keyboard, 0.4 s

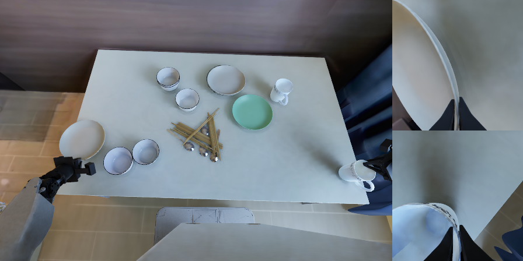R 680 739 177, -32 89 33, 79 6 61, 7. L -476 793 202, -3 77 63, 5 63 -77, 5. Base. Head 0 67. Camera 841, 1 92 39, 100 -1 0

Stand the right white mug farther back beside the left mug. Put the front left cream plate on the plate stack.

R> a3 r21 w12 k1 e1 x7 L> d43 r70 w22 k1 e2 x5
